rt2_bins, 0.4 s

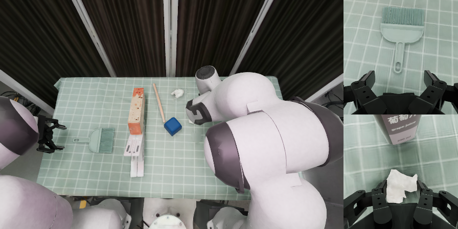R 506 -199 22, -4 -31 -95, -99 11 0, 49. L 307 497 74, 8 -46 -88, -99 -16 -1, 83. Camera 110 1 915, 38 2 -93, 6 -100 1

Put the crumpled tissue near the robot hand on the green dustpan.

0 124 139 147 128 127 128 250 77 157 178 124 127 173 1
